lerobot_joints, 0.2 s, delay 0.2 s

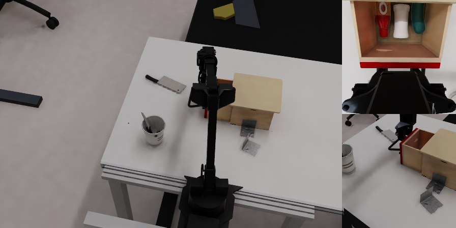R joints 10 29 -8 1 68 98, 381 73 88, -1 1 -100, -100 -2 1, 36. Camera -529 -17 1118, 60 13 -79, 21 -98 -1
{"j1.pos": 10.1, "j2.pos": 28.7, "j3.pos": -7.9, "j4.pos": 0.6, "j5.pos": 67.7, "j6.pos": 98.0, "grip.pos": 64}

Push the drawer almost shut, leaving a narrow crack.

{"j1.pos": 5.6, "j2.pos": 27.3, "j3.pos": -6.3, "j4.pos": 0.4, "j5.pos": 66.7, "j6.pos": 94.4, "grip.pos": 63}
